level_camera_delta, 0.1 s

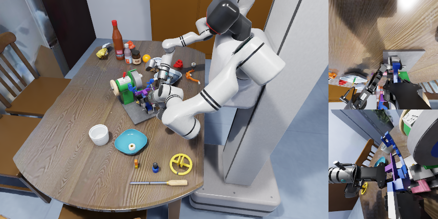R -51 754 791, -23 58 -78, -36 70 62, 24. L -104 725 794, -36 68 64, -87 1 -50, 22. Camera 807, -1 71 70, 100 1 0

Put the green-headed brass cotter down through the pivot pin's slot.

R502502503501500499499 L500500500500500500499
